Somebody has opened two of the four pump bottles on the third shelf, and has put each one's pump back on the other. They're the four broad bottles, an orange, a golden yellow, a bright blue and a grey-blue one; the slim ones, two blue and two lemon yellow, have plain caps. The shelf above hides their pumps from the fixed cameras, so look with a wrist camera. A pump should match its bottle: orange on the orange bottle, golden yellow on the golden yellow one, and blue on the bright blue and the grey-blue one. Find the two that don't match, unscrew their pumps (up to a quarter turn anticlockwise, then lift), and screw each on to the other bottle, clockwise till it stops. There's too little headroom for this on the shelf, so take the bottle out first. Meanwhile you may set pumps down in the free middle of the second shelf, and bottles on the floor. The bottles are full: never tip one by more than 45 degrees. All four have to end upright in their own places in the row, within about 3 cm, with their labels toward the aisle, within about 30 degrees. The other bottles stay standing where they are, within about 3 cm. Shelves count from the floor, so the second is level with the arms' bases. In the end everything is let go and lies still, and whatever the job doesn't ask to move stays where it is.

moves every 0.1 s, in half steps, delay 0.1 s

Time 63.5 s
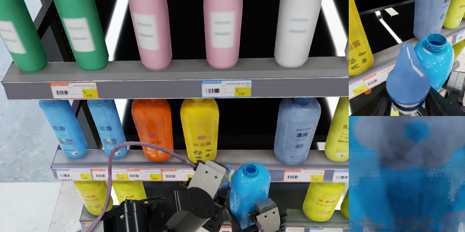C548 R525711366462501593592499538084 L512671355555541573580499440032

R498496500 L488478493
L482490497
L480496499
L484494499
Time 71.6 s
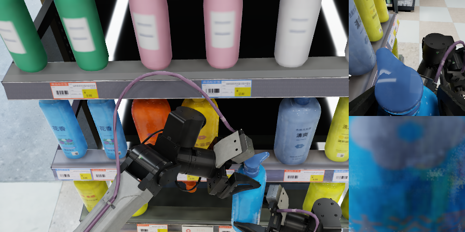C548 R521711361408500538538505592084 L528673360591542503503499400058

R514498525508518498490 L481488519500488500500
R514498525508518498490 L471488520500488500500
R513500523508516498490 L441482516500482498500
R511500523506516500490 L411476516500474498500
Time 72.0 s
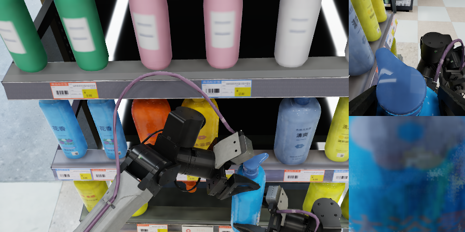C548 R521711361408500538538503592084 L526673360591542502503499400059

R509500519504516500490 L377466514504456494500
R507504512500510500490 L361456515509442489500
R511504515494522498490 L355450517515426483500
R513502517490532499490 L355448521519414481500
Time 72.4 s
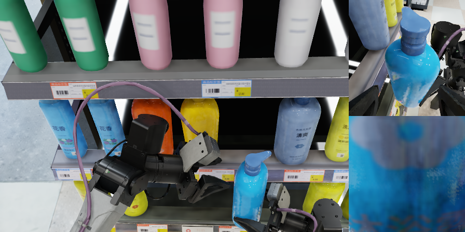C548 R523709364411499545545500589084 L508671361589542518521498402059

R519482523492552501490 L360454529519406479500
R524468525494564500490 L360454537521402477500
R530458526494572504490 L368452540523404477500
R538454530495576508490 L374450540523406477500
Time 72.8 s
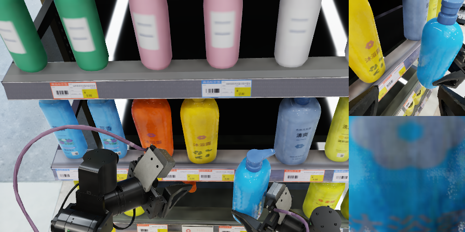C548 R523702365424496565565497576084 L485669360574532560563501422059

R544464533491576513490 L400450532523424479500
R548472535487576513490 L418446527523438481500
R552484535483578513490 L443446524523458487500
R554484531481580513490 L459448521521470489500
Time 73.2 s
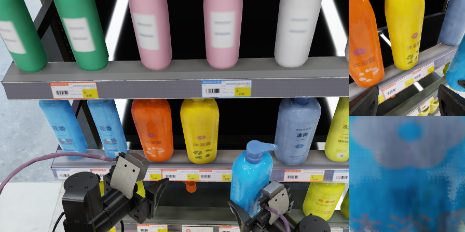C548 R524698367446500584584500554084 L475669362557527578581498442059

R556488525482584507490 L471448516522478493500
R559492520482586503490 L475448512522480493500
R563494516486590495490 L479448509522482495500
R565496512487592487490 L479448509522482495500
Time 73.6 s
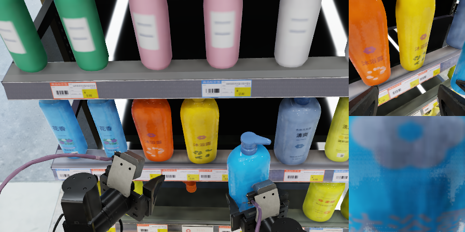C548 R525699369476512596597498525084 L473669363554526580583498445059

R559488510483578485490 L480452507520486495500
R553482509479566483490 L488460505516490495500
R549462517476548494490 L494468502512496497500
R548452523472536500490 L498476500508498499500
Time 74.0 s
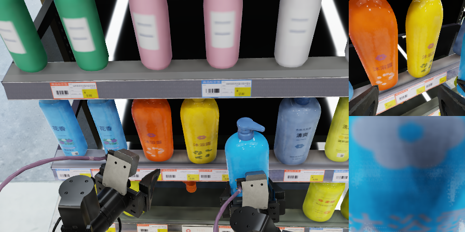C548 R526694372503523597600494498084 L471665364549520585587499450059

R538436538481524509490 L500486498
R525426551489516517490 L502494498
R510446562505508514490
R503456572519504511490 L502504500
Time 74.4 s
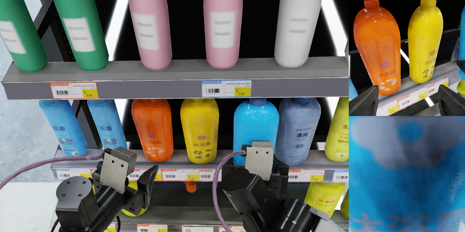C548 R529681380509530595599503489084 L471662364549517586587500451059

R503462574537500510490 L502506500
R499468576549496507490 L502506500
R494476568554494505490 L500506500
R492476559558494502490 L500506500
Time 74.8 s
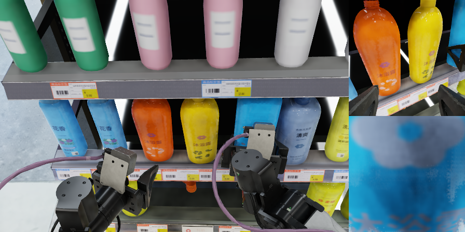C548 R531679390509518598599507489084 L471662364549517586587500451059

R489484541550492499490 L500506500
R490492529544492499490 L502506500
R493502512532494498490 L502504500
R496508504522496501490
